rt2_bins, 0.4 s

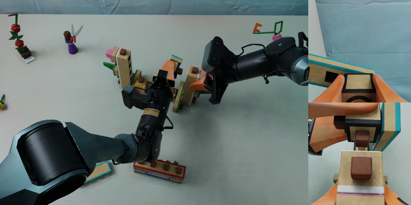R 375 -137 123, 20 68 -71, 96 -29 -1, 32. L 393 -61 144, 95 -30 1, 0 2 100, 31. Camera -11 -3 706, 48 -3 -88, -2 -100 2

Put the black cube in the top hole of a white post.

0 128 128 128 128 128 128 255 128 126 128 128 128 128 255
